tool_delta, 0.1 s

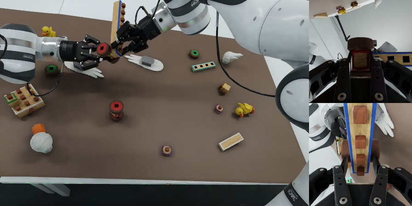R -44 531 549, -75 60 -26, 56 80 24, 51. L -81 562 549, 100 -7 -1, -1 -30 95, 32. Camera 714, 14 84 53, 99 -16 0

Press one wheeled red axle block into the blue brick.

R506500497500500500501 L500495499500500500468
